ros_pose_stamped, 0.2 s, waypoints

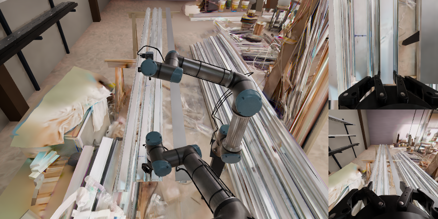R 533 -382 1327, 25 -81 -53, -96 -29 1, 87. L 375 48 933, -1 1 -100, -96 -29 1, 42. Camera 182 578 1912, 20 -72 -66, -96 -28 1
right_pose: {position: {x: 0.5327, y: -0.3823, z: 1.3270}, orientation: {x: 0.705, y: -0.518, z: 0.388, w: 0.289}}
right_gripper: {position: 0.0874}
left_pose: {position: {x: 0.3754, y: 0.0478, z: 0.9333}, orientation: {x: -0.802, y: 0.598, z: 0.006, w: 0.001}}
left_gripper: {position: 0.0417}

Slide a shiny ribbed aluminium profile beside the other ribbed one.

right_pose: {position: {x: 0.5328, y: -0.3822, z: 1.3267}, orientation: {x: 0.705, y: -0.519, z: 0.388, w: 0.289}}
left_pose: {position: {x: 0.3761, y: 0.0477, z: 0.9224}, orientation: {x: -0.802, y: 0.597, z: 0.004, w: 0.001}}
left_gripper: {position: 0.0249}
